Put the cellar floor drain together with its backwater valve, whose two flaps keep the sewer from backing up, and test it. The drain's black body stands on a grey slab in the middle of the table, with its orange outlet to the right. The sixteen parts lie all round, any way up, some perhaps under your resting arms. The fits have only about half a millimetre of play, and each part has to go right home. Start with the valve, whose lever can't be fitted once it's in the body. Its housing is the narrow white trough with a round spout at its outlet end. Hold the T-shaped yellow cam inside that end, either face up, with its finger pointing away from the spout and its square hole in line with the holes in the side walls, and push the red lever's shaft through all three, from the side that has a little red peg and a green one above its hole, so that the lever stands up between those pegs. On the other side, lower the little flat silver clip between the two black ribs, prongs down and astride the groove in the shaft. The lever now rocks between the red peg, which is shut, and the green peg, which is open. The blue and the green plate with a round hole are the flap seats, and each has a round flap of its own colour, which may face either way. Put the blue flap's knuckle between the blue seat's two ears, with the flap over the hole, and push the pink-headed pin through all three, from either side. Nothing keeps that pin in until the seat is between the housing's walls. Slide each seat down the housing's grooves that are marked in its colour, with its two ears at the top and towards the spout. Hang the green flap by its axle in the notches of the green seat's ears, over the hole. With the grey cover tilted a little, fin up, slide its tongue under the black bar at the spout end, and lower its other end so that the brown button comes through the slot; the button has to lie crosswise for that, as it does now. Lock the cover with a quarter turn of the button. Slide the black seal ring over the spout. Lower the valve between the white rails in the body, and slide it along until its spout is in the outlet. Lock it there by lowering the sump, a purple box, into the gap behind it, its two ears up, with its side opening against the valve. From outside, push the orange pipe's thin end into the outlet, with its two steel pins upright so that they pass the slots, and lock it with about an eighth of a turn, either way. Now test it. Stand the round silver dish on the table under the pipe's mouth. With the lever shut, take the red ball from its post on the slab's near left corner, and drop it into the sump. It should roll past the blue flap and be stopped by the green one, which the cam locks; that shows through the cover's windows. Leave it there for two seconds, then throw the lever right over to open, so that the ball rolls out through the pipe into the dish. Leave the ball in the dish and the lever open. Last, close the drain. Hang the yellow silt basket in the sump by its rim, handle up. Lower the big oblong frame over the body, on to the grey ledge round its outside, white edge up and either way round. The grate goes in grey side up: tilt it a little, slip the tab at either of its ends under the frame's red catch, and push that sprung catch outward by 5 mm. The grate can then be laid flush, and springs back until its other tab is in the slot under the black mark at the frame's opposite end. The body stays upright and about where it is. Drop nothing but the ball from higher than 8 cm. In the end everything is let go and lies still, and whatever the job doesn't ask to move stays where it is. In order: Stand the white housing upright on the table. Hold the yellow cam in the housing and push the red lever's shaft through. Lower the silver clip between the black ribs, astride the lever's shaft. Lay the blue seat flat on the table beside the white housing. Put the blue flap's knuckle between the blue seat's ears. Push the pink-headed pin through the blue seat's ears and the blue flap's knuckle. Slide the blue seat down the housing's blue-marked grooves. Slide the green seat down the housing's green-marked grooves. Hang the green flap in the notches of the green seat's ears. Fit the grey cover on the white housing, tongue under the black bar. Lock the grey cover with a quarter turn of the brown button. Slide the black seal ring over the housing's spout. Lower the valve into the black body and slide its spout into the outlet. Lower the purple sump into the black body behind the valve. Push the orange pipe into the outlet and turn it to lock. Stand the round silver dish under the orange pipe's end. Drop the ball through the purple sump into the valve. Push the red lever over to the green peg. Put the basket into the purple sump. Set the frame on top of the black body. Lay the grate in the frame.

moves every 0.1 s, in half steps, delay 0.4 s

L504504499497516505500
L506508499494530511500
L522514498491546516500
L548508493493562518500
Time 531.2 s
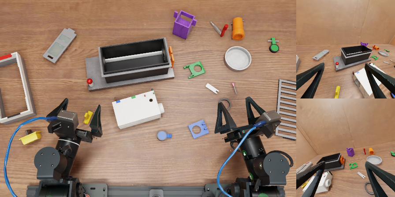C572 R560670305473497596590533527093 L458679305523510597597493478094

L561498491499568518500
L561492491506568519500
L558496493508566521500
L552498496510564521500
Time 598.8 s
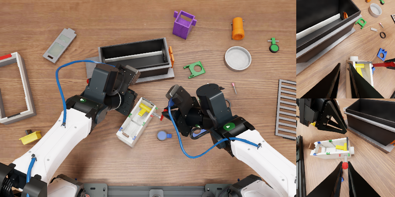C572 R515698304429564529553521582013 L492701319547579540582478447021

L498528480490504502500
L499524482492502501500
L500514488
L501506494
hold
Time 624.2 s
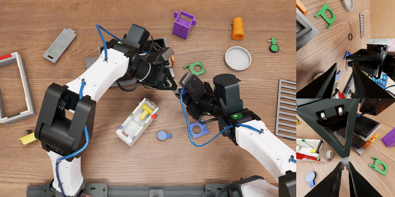C572 R526700321435560548558498581015 L522697323576562480554424464036

hold
L500498500502500500465
L500498502502500500465
L500498500500500500489
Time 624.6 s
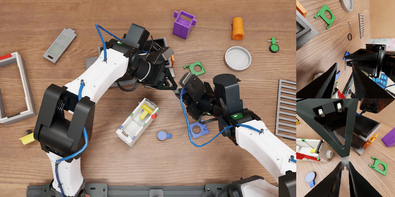C572 R526700321435560548558498581015 L522696323576562481553424463036

hold
hold
hold
hold
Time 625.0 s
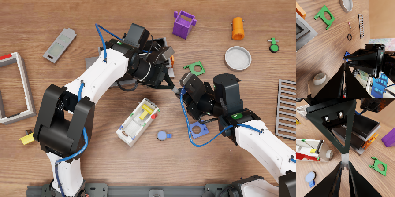C572 R526700321435560548558498582015 L523696323576562481553424463003

hold
hold
hold
R500502500500500500514
R500502500500500500507
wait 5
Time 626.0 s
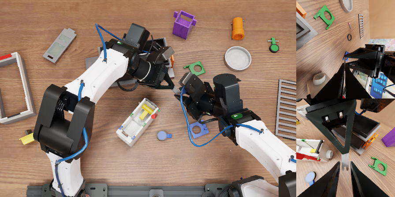C572 R526700321435560548558498582025 L523696323576562481553423464003

hold
hold
hold
hold
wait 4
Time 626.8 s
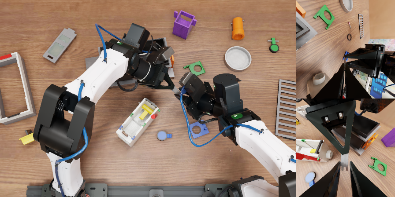C572 R526700321435560548558497582022 L523696323576562481553423464003

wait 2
R510488500504502501500
R519474503507506503500
R533458494509506502500
R546448487508508501500
R536458485505498495500 L494476499508500513499
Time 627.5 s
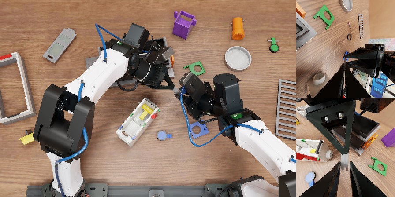C572 R526700321435560548558497582022 L523696323576562481553423463003

R513476481498486488500 L489446498517500525499
R498482490500482490500 L494436503522502522499
R499482494505474483500 L491426506535504524499
R503498485503468473500 L475438498534504532499
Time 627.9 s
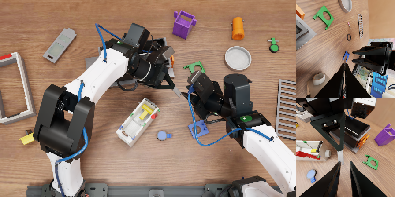C572 R532695320437559551562497579022 L522695323576562480553423464003

R509506480504462465500 L456454492536504540499
R511506480507460462500 L446462496538504542499
R515510481507458462500 L432476496539504544499
R518514478507458460500 L424488498539504544499
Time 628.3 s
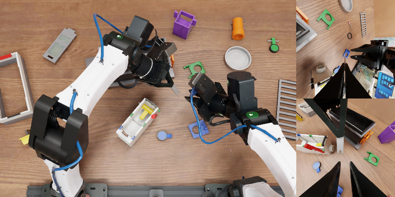C572 R533694317438565544556497583022 L521687322569571484560432458003

R522516474507456458500 L420504496539504546499
R523516471507456458500 L415520489533504549499
R521518470507454458500 L425544489530504551499
R521518470505454458500 L434556494530504551499
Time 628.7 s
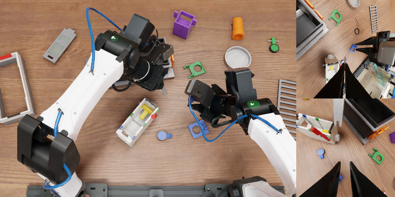C572 R536698311445579527537494593022 L512680318550586496572455447003

R519518470505454460500 L455564498524502540499
R518514474505458462500 L467562500516500530499
R514508485505468473500 L478548500510498521499
R512506490504474475500 L485540497504498513499
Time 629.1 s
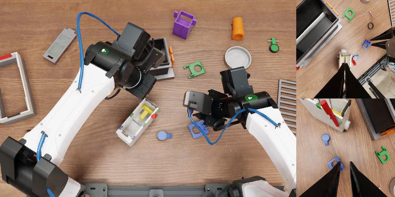C572 R539701305455588516518491598022 L502679316534594510577478440003

R512504490502476475500 L491536496503498508499
R510504488500476478500 L495534495503498506499
R509502492502480479500 L495532493
R505500495503484485500 L495524495
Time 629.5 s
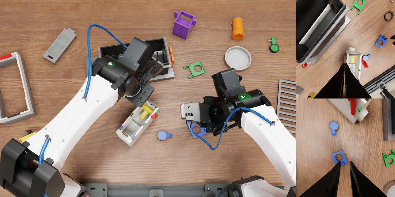C572 R542705300469595508495491599022 L497688316519596518578497437003

R507500493501482482500 L495516495
R508500490500478476500 L495512497
R508502490500476476500 L497510496
R509500494500470469500 L495510497
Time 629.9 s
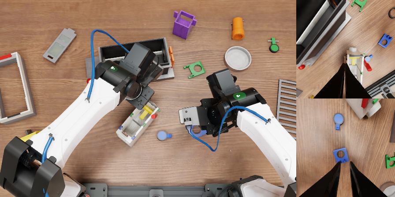C572 R544706298477597505486492599022 L497692315518596519578498437003

R511500494500466465500 L497510496
R508498501501474473500 L495508497
R507496503503484483500 L498506498
R505492503502492489500
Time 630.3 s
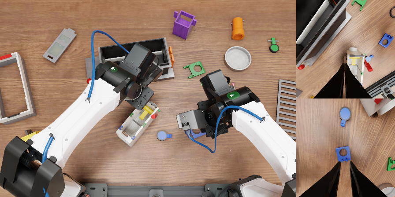C572 R545707296487599501475496597022 L497693315518597519578498437003

R502492502501494494500
R500494500501494494500
R500494500501494496500
R500496500
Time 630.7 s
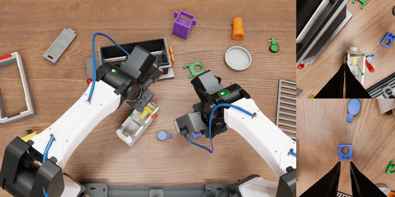C572 R545708296498600500465500594022 L497694315516597520578500437003

hold
hold
hold
hold
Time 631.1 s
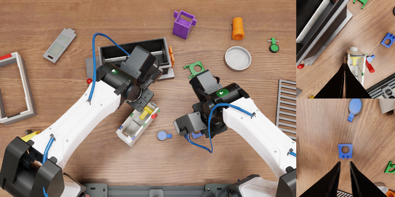C572 R546707296499600500463500593022 L497694315516597520578500438003

hold
L504504497
L505508495498500500499
L506512491
L505512493498498502499
L503510495
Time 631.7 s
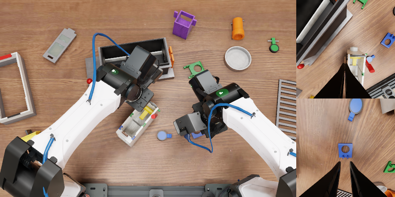C572 R546707296500600500462500593022 L497694315516597520578500438003

L500506500
L498504500
L500504500
L500504500
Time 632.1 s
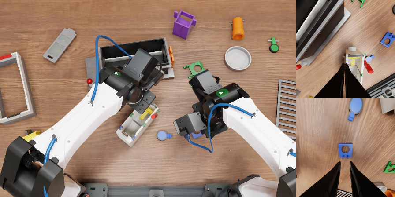C572 R546707296500600500462500593022 L498695313516597520578500437003

L500504500
L500504500
L500504500
L500504500
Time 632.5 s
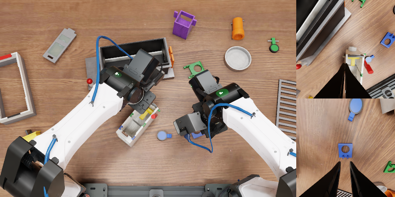C572 R546707296500600500462500593022 L498695313516597520578500438003

L500504500
L500504500
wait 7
L498504500
L494510501
L494512501498500500499
L494510499
L494506501
L494504501
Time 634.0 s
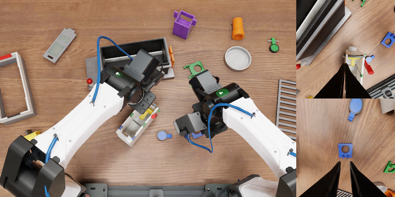C572 R546707296500600500462500593022 L498696313515597520579500438003

L494504501
L496502499
L496502499
L496502501
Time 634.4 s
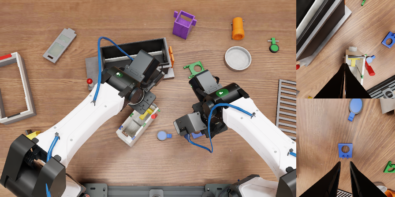C572 R546707296500600500462500593022 L498697313515597519579500438003

L496502499
hold
hold
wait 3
L500504500
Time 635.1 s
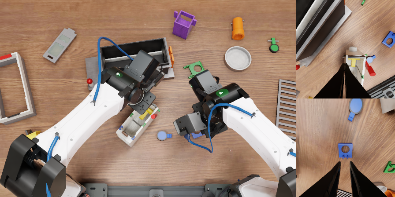C572 R546707296500600500462500593022 L498697313515597519578500438003

L500510502502498498499
L502510502
L502504500
hold
L502496502
L502496502
L502496502
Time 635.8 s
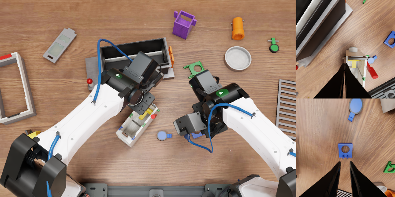C572 R546707296500600500462500593022 L497699313515597519579500438003

L502496502
L502496502
L502496502
L502496502
L502496502
L502496502
L502496502
L502496502
L502496502
L502496502
L502496502
L502496502
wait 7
L502502500
L500508498502496498499
L499508496
L497508492
L497508492
L497508492
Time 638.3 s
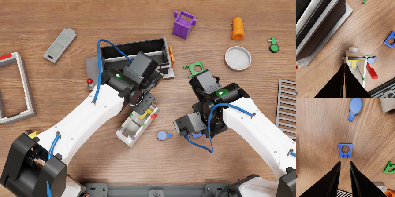C572 R546707296500600500462500593022 L497699314515597520579500439003

L497508492
L497508492
L497508492
L497506494
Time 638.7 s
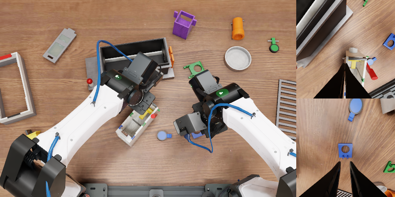C572 R546707296500600500462500593022 L498699314516596521580500440003

L497506494
L497506494
L497504494
L497504496
